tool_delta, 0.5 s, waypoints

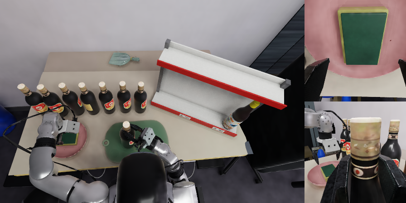R -51 643 237, -87 -19 46, 47 0 88, 28. L -350 774 246, -11 99 -1, 7 -1 -100, 81. Camera 855, 7 87 49, 100 -8 0

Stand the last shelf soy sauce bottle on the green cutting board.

R506504453502500501554 L500500500500500500501
